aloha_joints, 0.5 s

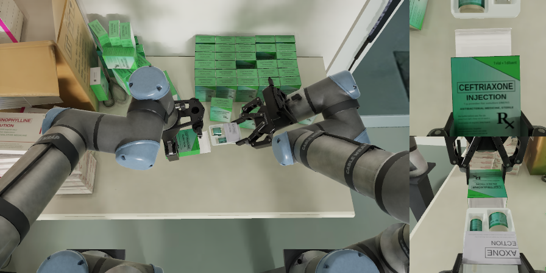R joints -72 -100 -135 -24 144 -76, 378 -90 135, -14 80 -58, 99 17 -1, 60. L joints -99 -82 -130 -57 86 71, 349 87 123, 1 -8 -100, -99 -17 0, 68. Camera -16 12 965, 42 -1 -91, 0 -100 1
[-1.722, -1.423, -2.275, -0.989, 1.493, 1.241, 0.77, -1.253, -1.740, -2.364, -0.417, 2.509, -1.333, 0.68]

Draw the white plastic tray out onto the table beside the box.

[-1.722, -1.423, -2.275, -0.989, 1.493, 1.240, 0.31, -1.283, -1.718, -2.353, -0.483, 2.515, -1.380, 0.23]
